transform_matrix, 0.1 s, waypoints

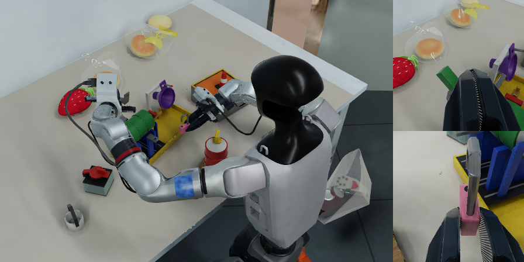R 329 9 92, 16 91 -38, 98 -17 -1, 13. L 440 160 241, 68 -69 -26, -71 -71 1, 0. Camera -424 649 1089, 52 -47 -72, -67 -74 0
right matrix: 0.073 0.985 0.159 0.329 0.372 -0.175 0.912 0.009 0.925 -0.007 -0.379 0.092; gripper: 0.013
left matrix: 0.191 -0.709 0.679 0.440 -0.177 -0.706 -0.686 0.160 0.966 0.011 -0.260 0.241; gripper: 0.000

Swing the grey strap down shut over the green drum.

right matrix: 0.074 0.984 0.162 0.329 0.372 -0.178 0.911 0.009 0.925 -0.007 -0.379 0.092; gripper: 0.000
left matrix: 0.197 -0.697 0.690 0.459 -0.185 -0.717 -0.672 0.143 0.963 0.005 -0.270 0.222
